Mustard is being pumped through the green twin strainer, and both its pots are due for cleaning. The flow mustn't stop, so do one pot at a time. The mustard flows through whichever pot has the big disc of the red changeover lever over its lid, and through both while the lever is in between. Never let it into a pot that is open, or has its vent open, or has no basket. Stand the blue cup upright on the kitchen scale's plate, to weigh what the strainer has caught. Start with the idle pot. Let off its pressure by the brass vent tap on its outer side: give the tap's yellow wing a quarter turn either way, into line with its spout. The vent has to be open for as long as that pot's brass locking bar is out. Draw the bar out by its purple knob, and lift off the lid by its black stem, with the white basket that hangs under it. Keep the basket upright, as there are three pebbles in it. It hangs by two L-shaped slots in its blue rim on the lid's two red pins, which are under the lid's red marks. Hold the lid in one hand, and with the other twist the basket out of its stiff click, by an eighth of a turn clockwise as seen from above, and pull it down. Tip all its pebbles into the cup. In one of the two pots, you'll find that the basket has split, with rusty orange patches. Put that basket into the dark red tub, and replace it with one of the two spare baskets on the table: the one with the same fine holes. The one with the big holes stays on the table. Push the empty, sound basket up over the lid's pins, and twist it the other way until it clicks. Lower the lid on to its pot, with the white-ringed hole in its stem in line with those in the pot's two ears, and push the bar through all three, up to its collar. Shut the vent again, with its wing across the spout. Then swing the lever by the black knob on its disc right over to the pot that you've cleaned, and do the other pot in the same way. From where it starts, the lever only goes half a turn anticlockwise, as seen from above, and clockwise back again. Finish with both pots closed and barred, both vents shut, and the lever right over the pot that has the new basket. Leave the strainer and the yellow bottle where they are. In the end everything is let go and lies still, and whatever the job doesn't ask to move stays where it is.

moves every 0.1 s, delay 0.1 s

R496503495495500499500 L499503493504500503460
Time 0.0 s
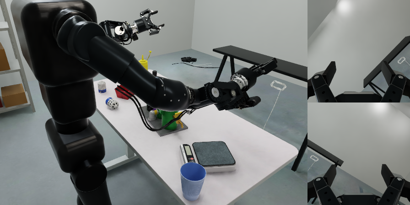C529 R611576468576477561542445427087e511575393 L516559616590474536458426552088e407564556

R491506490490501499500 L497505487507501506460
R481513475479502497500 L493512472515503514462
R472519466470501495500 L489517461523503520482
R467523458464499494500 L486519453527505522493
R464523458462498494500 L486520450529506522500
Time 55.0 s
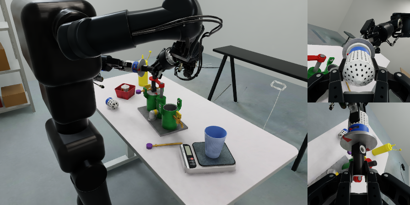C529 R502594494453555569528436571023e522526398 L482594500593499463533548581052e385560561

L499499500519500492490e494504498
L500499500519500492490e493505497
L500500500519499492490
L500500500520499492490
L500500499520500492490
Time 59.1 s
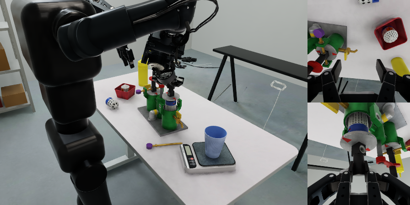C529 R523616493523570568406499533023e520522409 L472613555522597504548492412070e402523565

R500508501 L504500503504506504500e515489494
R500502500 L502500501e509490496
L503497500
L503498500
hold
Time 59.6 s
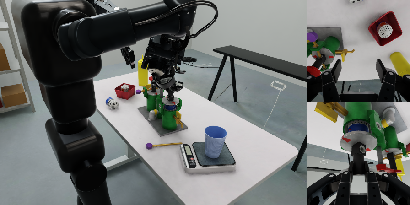C529 R523618493523570568406499533023e520525411 L473614556519598506543497410070e408520563

hold
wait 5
R500502502500499499490
R499503503
R500506502
R501508500
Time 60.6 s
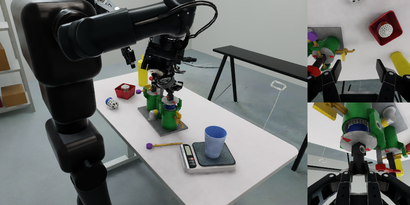C529 R523618494523569568405500532023e520526412 L473614556519598506543497410070e408520563

R501507499
R501507499
R501508500
R501507500
R500507500
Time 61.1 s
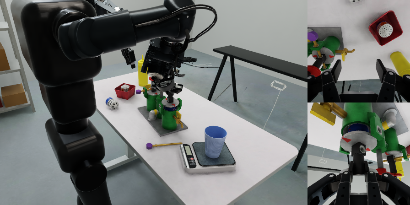C529 R523622494523570568405500532023e520528413 L473614556519598506543497410070e408520563

R501508500
R501508499
R501508499e499502506
R501508500e499502507
R501507500
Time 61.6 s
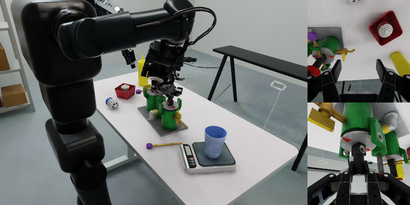C529 R523625493523569568405500532023e520530415 L473614556519598506543497410070e408520563

R500503500
hold
R500500500
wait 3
R500501498
R500501497
R500502498
R500504499
R500503500
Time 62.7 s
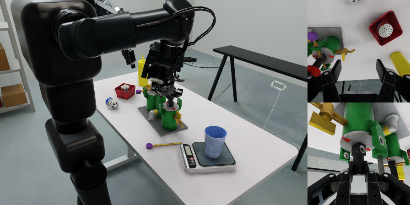C529 R523626493523570568405500533023e520530415 L473614556519598506543497410070e408520563

R501502500
hold
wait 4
R500500499500500500540
R499500498500500500540
R497492493500500500537
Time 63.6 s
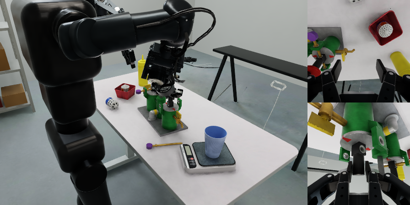C529 R523626493523569568405500532048e520530415 L473614556519598506543497410070e408520563

R495485488500500500518
R491489480496503504505
R486497472493507507500
R480516466488511512500
R475533462484514515500
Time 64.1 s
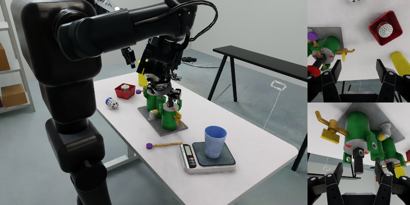C529 R518626481522578558409494542065e520527412 L473614556519598506543497410070e408520563

R472543461481517516500e498511518
R469546460481517516500e497515524
R472545461481517513500
R473546460480518512500
R475543468483516509500
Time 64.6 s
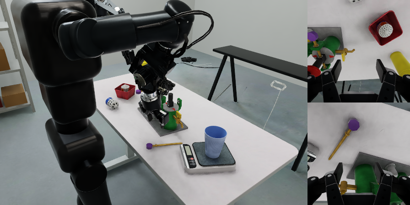C529 R506647462514596525428492569065e519533419 L473614556519598506543497410070e408520563

R480540474486513507500e490525526
R487534485492508504500e489518524
R497527495497502501500
R498519498
R499512498
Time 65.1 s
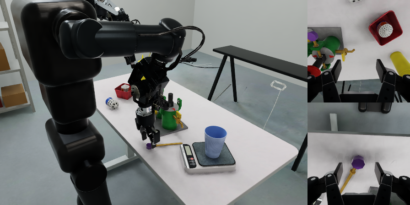C529 R500664453508599507441499580065e516545427 L473614556519598506543497410070e408520563

R499505500e497502506
Re497499505
hold
hold
hold
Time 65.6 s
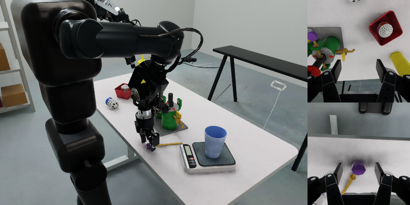C529 R499666453507600507440499580065e515547428 L473614556519598506543497410070e408520563

R502499501500500499460
R502498501500500499460
R501499501500500500460
R500500500500500500465
R500501499499500500473
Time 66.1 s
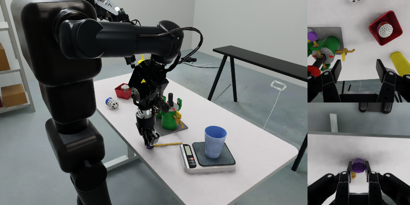C529 R500666453508599507440499580028e515546429 L473614556519598506543497410070e408520563

R500501499499500500473
R500500500500500500473
hold
hold
R500495500
R499489500
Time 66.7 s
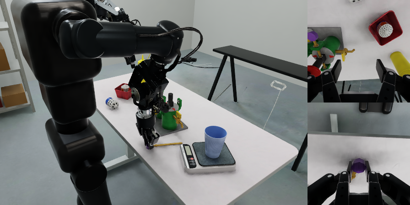C529 R500665453508599507440500580028e515545429 L473614556519598506543497410070e408520563

R491476505501498500490
R483466510503495500490
R471460518505491501490
R464459522506489501490e487465518
R459459525506487502490e482465522
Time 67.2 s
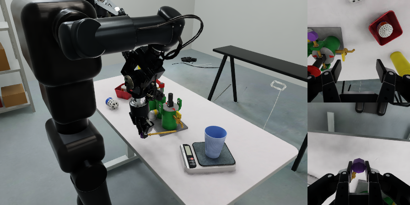C529 R489650459506599513433495574028e514535431 L473614556519598506543497410070e408520563

R459459525506486501490
R468466523505489501490
R478473519504491500490
R492485512502495499490e489483507
R499494506e491487505
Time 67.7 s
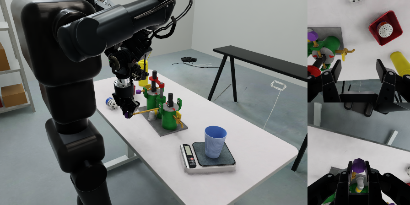C529 R476635469502598521422489562028e508523437 L473614556519598506543497410070e408520563

R503498501
R502499501
hold
hold
R503500501499499500490
R505500502
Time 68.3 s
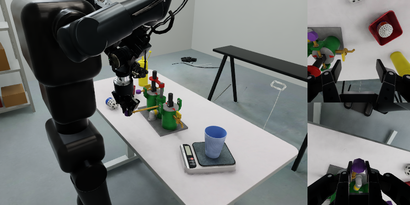C529 R476635469502598520421489560028e506520438 L473614556519598506543497410070e408520563

R507499504
R507499503
R507500504500500499490
R506500504e496496502
R506500503
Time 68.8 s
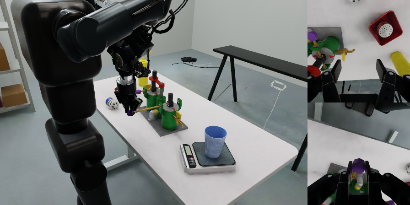C529 R479635471502598520421490560028e506520438 L473614556519598506543497410070e408520563

R507499503499499499490
R506499503
R504499503
hold
hold
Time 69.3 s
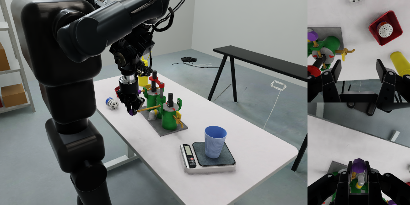C529 R481635472503598518420491560028e505519438 L473614556519598506543497410070e408520563

hold
R506500504499500500490
R512500506
R521499511498501499490
R527500513497500498490
R530499516497500497490
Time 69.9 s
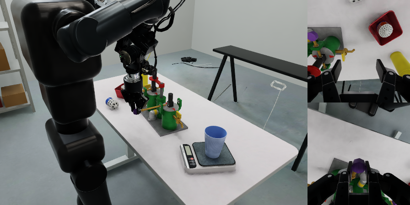C529 R488635475504599515420494560028e505519438 L473614556519598506543497410070e408520563

R528500514497500498490
R526500513498501498490
R525501512498501498490
R520501510
R517501509498500499490
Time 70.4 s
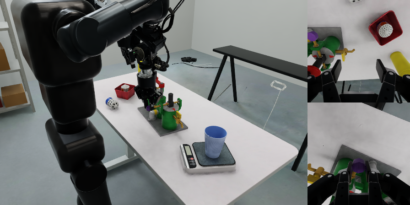C529 R500634481507599511420499561028e505520439 L473614556519598506543497410070e408520563

R511501506
R507501504
R503500501
R502500501
R502500501
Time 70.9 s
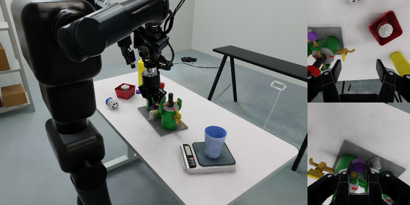C529 R504634483507599509420500560028e505521440 L473614556519598506543497410070e408520563

R502501501
R502500501
R502500501
R502500501
R502500501
R502499501500500499514
R502499501500500499511
R503490500500498499509
R502482498500496500500
R510476496499487498500
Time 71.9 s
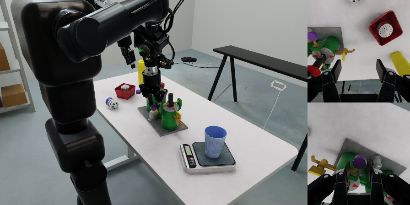C529 R506631483508599509419501558037e505519438 L473614556519598506543497410070e408520563

R516475494499479497500
R524480491498472496500
R529486489498467495500
R530495488498466494500e516503478
R529502488497467494500e515507481
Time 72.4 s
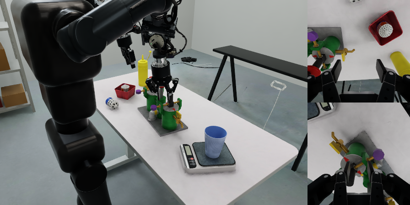C529 R517623480512599512401510514037e508514432 L473614556519598506543497410070e408520563

R525511487497469496500
R526515488497469495500
R521521490497477496500
R514524493498485498500
R505527497499492500500
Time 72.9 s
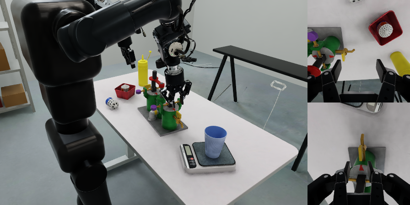C529 R531629476515598515409519463037e512518427 L473614556519598506543497410070e408520563

R501528499
R498521500
R499514499
R499507500
R499503500
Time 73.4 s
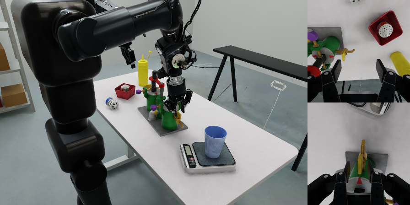C529 R532638476514598515411519458037e513526430 L473614556519598506543497410070e408520563

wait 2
R498501500
R498501500
hold
R499500499500500500471
R499500499500500500471
R498501499500502500481
